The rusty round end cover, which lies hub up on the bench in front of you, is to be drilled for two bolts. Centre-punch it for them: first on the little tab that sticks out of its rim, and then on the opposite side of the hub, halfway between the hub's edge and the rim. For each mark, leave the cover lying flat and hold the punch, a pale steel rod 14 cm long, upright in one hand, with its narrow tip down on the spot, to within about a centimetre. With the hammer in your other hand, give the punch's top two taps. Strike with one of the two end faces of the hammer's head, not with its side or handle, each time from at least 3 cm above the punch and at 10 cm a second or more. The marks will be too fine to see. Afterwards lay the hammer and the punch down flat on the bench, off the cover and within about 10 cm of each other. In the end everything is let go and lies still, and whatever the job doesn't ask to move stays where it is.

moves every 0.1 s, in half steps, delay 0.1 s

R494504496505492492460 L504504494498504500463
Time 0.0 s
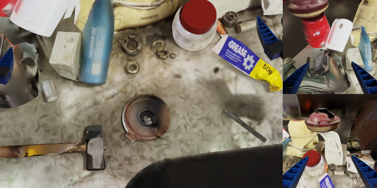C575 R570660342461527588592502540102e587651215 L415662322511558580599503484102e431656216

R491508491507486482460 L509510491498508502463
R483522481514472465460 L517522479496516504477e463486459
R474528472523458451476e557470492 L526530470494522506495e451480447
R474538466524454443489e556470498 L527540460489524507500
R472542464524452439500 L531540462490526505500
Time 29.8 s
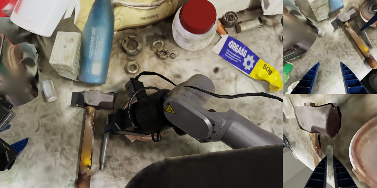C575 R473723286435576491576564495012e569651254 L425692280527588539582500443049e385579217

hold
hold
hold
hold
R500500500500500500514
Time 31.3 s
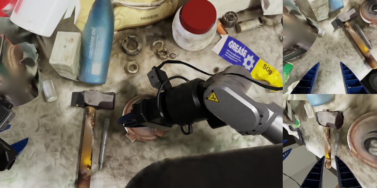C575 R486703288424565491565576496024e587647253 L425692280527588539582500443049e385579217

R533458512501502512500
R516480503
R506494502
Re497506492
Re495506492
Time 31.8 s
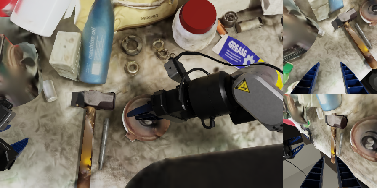C575 R491695291419559492559581496024e594645251 L425692280527588539582500443049e385579217

hold
hold
hold
hold
hold
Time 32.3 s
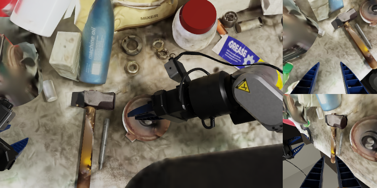C575 R491695291419558492559581496024e594645250 L425692280527588539582500443049e385579217

hold
hold
hold
hold
hold
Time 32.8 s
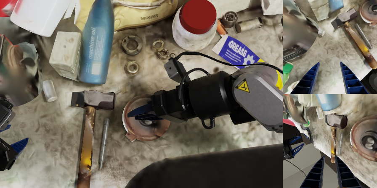C575 R491695291419558492559581496024e593645250 L425692280527588539582500443049e385579217

hold
hold
hold
hold
hold
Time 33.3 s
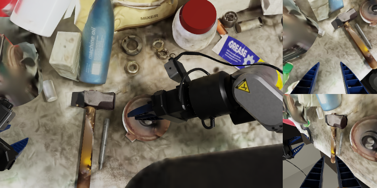C575 R491695291419558492559581496024e593645250 L425692280527588539582500443049e385579217

done
